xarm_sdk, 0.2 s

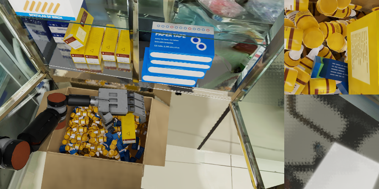R 271 -493 280, 93 -2 -37, -37 -1 -93, 140, tips -101 -34 150, -163 -199 128, -134 -218 125, -105 -236 123. L 443 105 -105, -2 14 -99, 64 -76 -12, 105, tips -104 46 144, -135 171 142, -106 187 141, -74 198 139. Camera 63 -25 866, 48 4 -88, 9 -100 0
right.set_servo_cartesian([271.1, -493.0, 279.6, -111.8, -0.9, -91.0])
right.set_gripper_position(841)
right.move_thumb(-101.5, -33.7, 149.6)
right.move_index(-162.6, -199.0, 128.2)
right.move_middle(-134.1, -218.0, 125.3)
right.move_ring(-104.6, -235.8, 123.4)
left.set_servo_cartesian([442.7, 104.8, -105.0, -173.2, -4.4, 39.8])
left.set_gripper_position(617)
left.move_thumb(-103.7, 46.2, 144.5)
left.move_index(-134.6, 170.8, 142.1)
left.move_middle(-105.7, 187.0, 140.9)
left.move_ring(-74.2, 198.4, 139.1)

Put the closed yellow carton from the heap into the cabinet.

right.set_gripper_position(848)
right.move_index(-162.3, -198.6, 128.4)
right.move_middle(-134.6, -218.7, 124.8)
right.move_ring(-104.1, -235.0, 124.0)
left.set_servo_cartesian([442.6, 93.0, -105.2, -173.2, -4.5, 41.4])
left.set_gripper_position(391)
left.move_thumb(-102.3, 55.9, 140.7)
left.move_index(-114.5, 139.7, 143.1)
left.move_middle(-87.1, 155.8, 141.6)
left.move_ring(-57.6, 168.0, 137.5)
